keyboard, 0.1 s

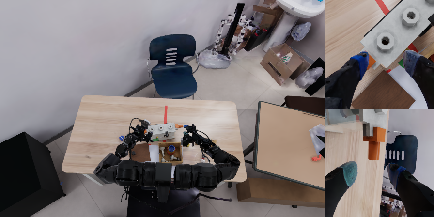R 149 1190 533, -54 47 70, -9 -86 51, 39. L -83 1161 511, 40 71 58, 82 0 -57, 45. Camera 1324, 1 86 50, 100 -1 0

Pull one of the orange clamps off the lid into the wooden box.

L> x1
